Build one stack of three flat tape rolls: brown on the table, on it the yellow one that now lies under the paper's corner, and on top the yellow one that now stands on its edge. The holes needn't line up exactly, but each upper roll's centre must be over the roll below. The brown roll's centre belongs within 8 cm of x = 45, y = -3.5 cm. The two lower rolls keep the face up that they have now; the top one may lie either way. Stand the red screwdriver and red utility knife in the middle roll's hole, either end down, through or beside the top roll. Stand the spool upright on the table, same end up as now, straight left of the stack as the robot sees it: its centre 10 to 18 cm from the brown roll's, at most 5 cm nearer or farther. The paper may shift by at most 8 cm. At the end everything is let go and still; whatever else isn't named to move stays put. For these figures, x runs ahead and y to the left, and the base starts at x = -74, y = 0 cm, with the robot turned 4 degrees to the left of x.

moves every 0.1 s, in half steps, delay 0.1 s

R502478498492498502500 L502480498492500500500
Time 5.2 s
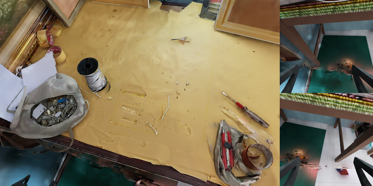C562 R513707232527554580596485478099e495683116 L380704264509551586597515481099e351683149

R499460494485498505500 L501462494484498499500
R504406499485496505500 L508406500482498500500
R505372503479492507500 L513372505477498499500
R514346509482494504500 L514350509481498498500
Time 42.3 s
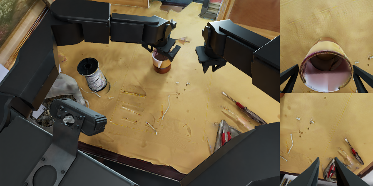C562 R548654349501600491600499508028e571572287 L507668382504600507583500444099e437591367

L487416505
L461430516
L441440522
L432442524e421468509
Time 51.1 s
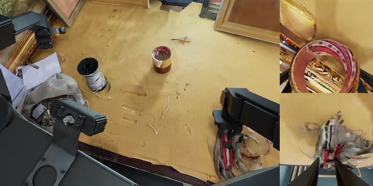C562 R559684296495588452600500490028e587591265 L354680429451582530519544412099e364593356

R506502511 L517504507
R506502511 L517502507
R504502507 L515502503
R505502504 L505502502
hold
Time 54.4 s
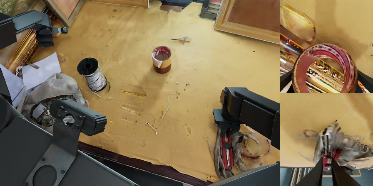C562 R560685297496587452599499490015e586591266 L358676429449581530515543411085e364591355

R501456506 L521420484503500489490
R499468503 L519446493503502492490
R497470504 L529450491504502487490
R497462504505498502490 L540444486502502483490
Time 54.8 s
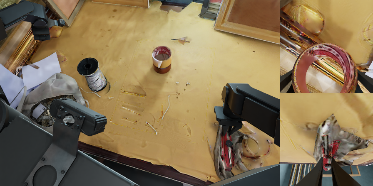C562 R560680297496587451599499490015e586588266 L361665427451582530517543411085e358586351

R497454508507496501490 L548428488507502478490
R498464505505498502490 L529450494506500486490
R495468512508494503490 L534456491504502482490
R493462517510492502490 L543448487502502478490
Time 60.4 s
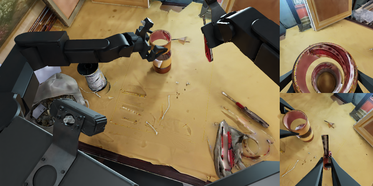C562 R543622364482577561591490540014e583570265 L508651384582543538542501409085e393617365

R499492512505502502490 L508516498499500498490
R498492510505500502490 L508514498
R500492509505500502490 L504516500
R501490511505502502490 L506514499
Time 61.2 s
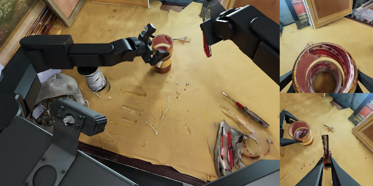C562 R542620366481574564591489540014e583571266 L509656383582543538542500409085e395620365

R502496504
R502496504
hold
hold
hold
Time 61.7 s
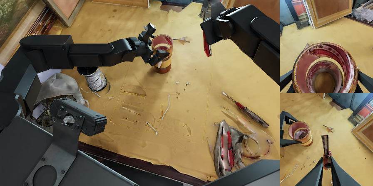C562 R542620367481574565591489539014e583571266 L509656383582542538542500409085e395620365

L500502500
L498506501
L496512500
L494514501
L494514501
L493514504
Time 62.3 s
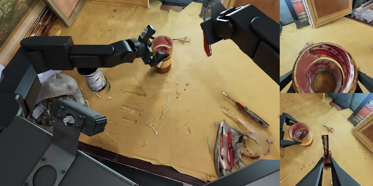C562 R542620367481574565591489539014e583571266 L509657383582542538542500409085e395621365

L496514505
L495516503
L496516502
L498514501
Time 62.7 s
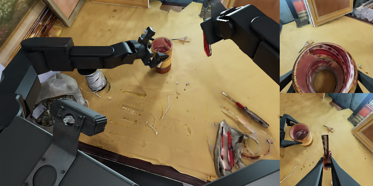C562 R542620367481574565591489539014e583571266 L509660383582542538542500409085e395622364

L498512501
L498508501
L498508501
L498508501
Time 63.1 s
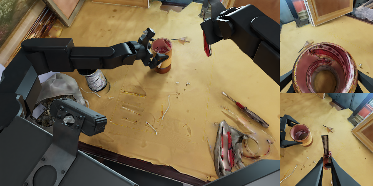C562 R542620367481574565591489539014e583571266 L509661383582542538542500409085e395623364

L500500500
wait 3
L502498499500500500516
L502498499502500499516
L502498499501502497512
R500500500 L500496500
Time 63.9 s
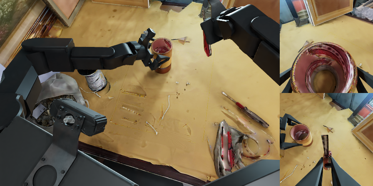C562 R542620367481574565591489539014e583571266 L509661383582542538542500409098e395623364

L489476501
L480456497
L471432488502500499500
L463412490
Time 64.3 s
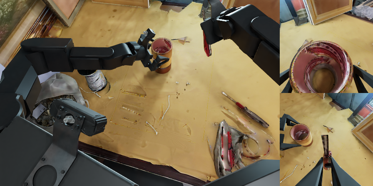C562 R542620367481574565591489539014e583571266 L508660381581544538542500409099e394622364

L466408491503502496500
R481500510 L450434483495498507500
R463500519 L433452483489492517500e451466492
R463500515 L454462486494496510500e462480493
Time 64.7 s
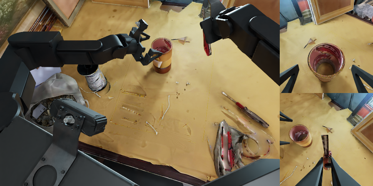C562 R541620368482573565592489538014e582571267 L499649380577552538545499411099e388615364

R457502518 L465466489496498505500
R448502525 L455478487491496514500
R433502531 L446470492492492515500
R428502531e473516552 L446468492491492514500
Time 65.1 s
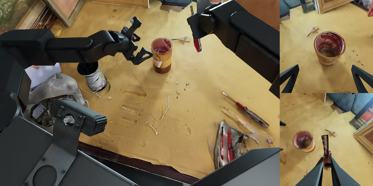C562 R532620373482573565592488538014e578570275 L490647377568563537550497413099e382611363

R436502533e472520551 L447472485490496515500
R441502533 L447474489492494515500
R438500533 L440470493492492515500
R439496534 L435472484488492520500
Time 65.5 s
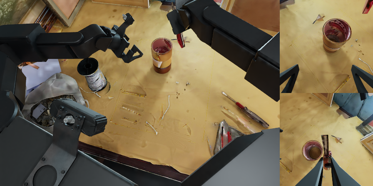C562 R520620379481573565591489539014e573572284 L481646376558574535555496417099e378606363

R457500525 L449474493493494513500
R463504520 L450474490493494513500
R465508523 L433484483485490524500
R477506517e486516521 L453478493496496513500
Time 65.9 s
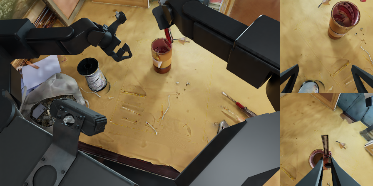C562 R509620385481573566591488539014e566573293 L469644373542586528562495421099e374600361

R480534506e495534516 L459478494497496511500
R495562503 L442486485487492518500
R501568497 L448480491491494514500
R504568495 L450482495495494512500
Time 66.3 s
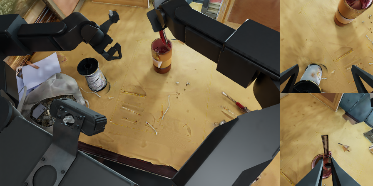C562 R505626387480573566591490539014e564578297 L460641371530593522566497425099e370595359

R504570498 L443488487490494516500
R502582495 L443486489492494515500
R503586494e501556506 L441494490496494509500e458460472
R503574496e502552504 L439504487498496505500e450464465
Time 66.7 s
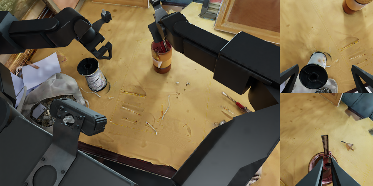C562 R505637388480572566591490539014e564585299 L451640369519597517569499428099e367591357

R503564496 L438504489
R502544499 L453504488501500502500
R503526501 L472502490
R503528496 L476504492
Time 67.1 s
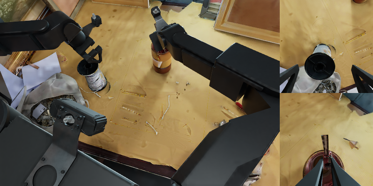C562 R506649388480573566592490539014e563593300 L441642367515598514571499429099e359587352

R503530496 L475506491e475482479
R503530496 L470504491e474480475
R503528496 L474496493
R503524496 L481498494
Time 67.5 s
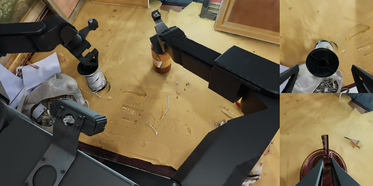C562 R506652388481573566592490538014e563595300 L437644366514598513571499429099e356585349

R503524496 L481500494
R500524496 L480500492
R500522496 L480502492
R501516497 L486500494
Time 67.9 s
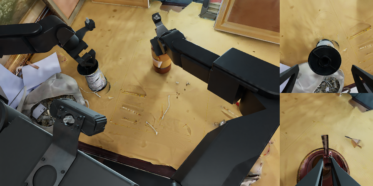C562 R506655388481573566592490538014e563597300 L434644366515598514571499429099e354585347

R503512496 L491498496e491490491
R503510496 L494498497e494490492
R501510497 L495492496
R503510496 L495494496
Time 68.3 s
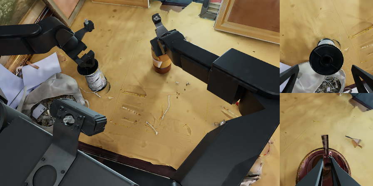C562 R506656388481573566592490538014e563597300 L433645366514598514571500429099e353584346

R503510496 L497492495
R501506497 L496494497
hold
hold
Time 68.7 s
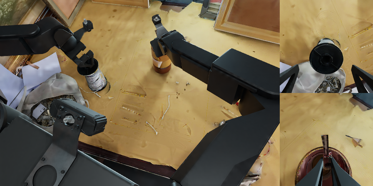C562 R506657388481573566592489538014e563597300 L433644365515598515571500429099e352584346

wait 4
R500500500501500502514
R500500500501500502508
R502500499500500500506
hold
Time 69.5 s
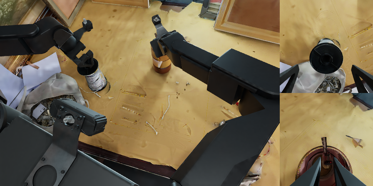C562 R506657388481573566592489539023e563597300 L433644365515598515571500429099e352584346

R503478492 L500504500
R506458486 L500506500
R517436476 L499512498
R524416472502498499500 L498516496
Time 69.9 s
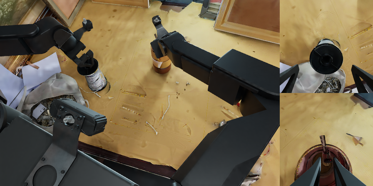C562 R507656385481575564592490539023e564596299 L433644365516597516571500429099e352584346

R519412476502496499500 L497516495e504494503
R528436472498494496500 L496518493e506494503
R540462461490494494500e534476457 L498514496
R558472456489496492500e538480451 L499512498
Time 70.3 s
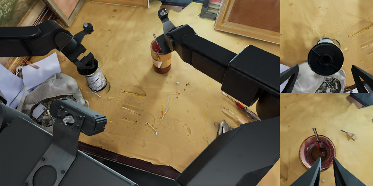C562 R512647381482577562591490540023e569590294 L433647364515598515570499429099e352583346

R558470463493496495500 L499514498
R556472460489496492500 L498516496
R556470460489496492500 L498516496
R557478459488494490500 L498520496
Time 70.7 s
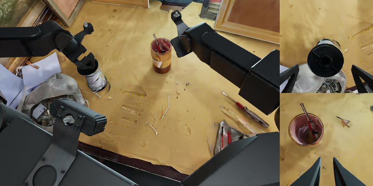C562 R525645371485585551589490544023e576586284 L433647365517597516570499429099e352583346

R563492456486494490500 L497524495
R555494462486496490500e520490465 L497524495
R558500468486498490500e517496471 L498522496
R556510469484496490500 L498522496
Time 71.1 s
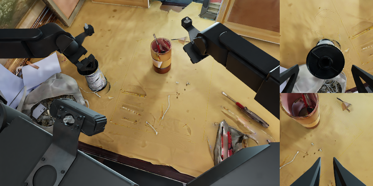C562 R535646362488591539586490549023e580584278 L433649365517597516571499429099e352583346

R557510475484500490500 L498522496
R560522476484502490500 L499522498
R558528472480498488500 L499522498
R557526475483500489500 L499522498
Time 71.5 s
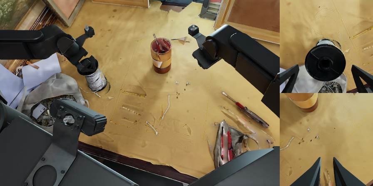C562 R544651355493597525583491556023e581584275 L433651364517597516570499429099e353584346

R556526478483502489500 L500522500
R559532471479498486500 L500524500
R554532474483500489500 L500524500
R555530476483500489500 L499524498
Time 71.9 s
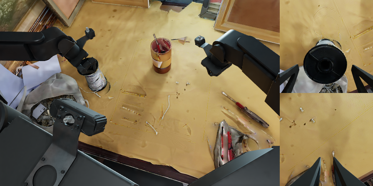C562 R553658349501599511580493559023e581584276 L433653364517597516570499429099e353585347

R556536469477498487500 L500522500
R553540472480500488500 L500522500
R545540474481498490500 L501522502
R539536475482498491500 L501522502
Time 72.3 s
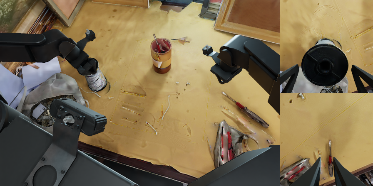C562 R562664344508600499578495562023e581585276 L433655364517597515570499429099e353585347

R534532482485500492500e487494523 L501522502
R528526485487498493500e486492521 L502520504
R520510492491498491500 L502516504
R520496503496500493500 L503516505
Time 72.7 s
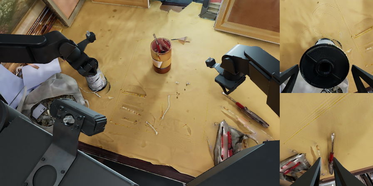C562 R569673337513598485577500564023e579586280 L432656363517597515570499429099e353586347

R515496503497498495500 L503516505
R516500501497500495500 L502518504
R514502497495500496500 L504516503
R515502499 L504516503
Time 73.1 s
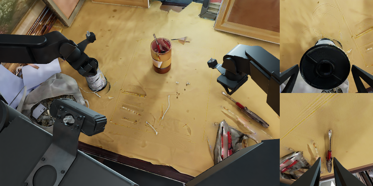C562 R571674336516597482576500565023e579586280 L432657363517597515570499429099e353586347

R513504500496498497500 L505516504
R513506495495498496500 L504516503
R508506498 L504516503
R502504499 L505514504
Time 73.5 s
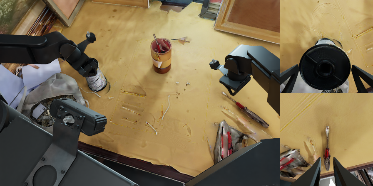C562 R574674336518596480575500566023e578586281 L432657363517597515570499429099e353586347

L504510503
L501506502
hold
hold
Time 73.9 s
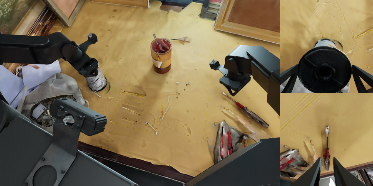C562 R574674336518596480575499566023e578586281 L433659364516598515570499429099e354587348

hold
hold
R498502501500500500513 L500500500500500500473
R498500501500500500513 L500500500500500500473
R500500500500500500508 L500500500500500500484
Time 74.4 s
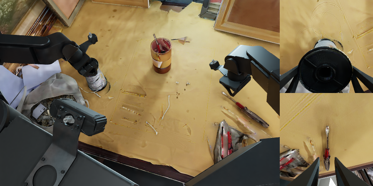C562 R574674336518596480575499566031e578586281 L433659364516598515570499429089e354587348

L500500500500500500484
L500500500500500500484
hold
R500504500 L500490500
R500506500 L500478500
R500512500 L508462507
R501516502 L515448512
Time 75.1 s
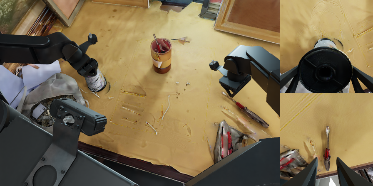C562 R574675336518596480575500566035e578587282 L432658363514598513570500429089e355587349

R499518503 L544452533506500495490
R499516503 L563470548506500495490
R501510502 L554482539
R501510502 L549482542
